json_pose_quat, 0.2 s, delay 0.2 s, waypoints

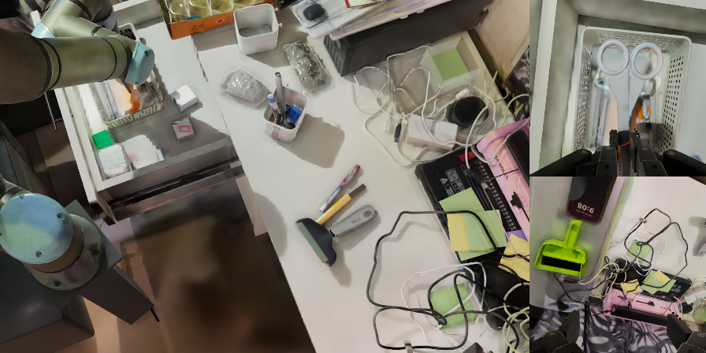R 378 -368 433, 47 1 -88, 0 100 1, 88. L 329 600 -9, -5 -3 -100, 98 -20 -4, 15. Camera 115 -175 1371, 21 24 -95, 76 -65 0
{"right": {"position": [0.378, -0.368, 0.433], "rotation": [0.243, 0.001, 0.970, 0.007], "gripper": 0.088}, "left": {"position": [0.329, 0.600, -0.009], "rotation": [0.005, -0.773, -0.634, 0.027], "gripper": 0.015}}

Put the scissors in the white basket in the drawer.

{"left": {"position": [0.329, 0.600, -0.046], "rotation": [0.006, -0.773, -0.634, 0.026], "gripper": 0.000}}
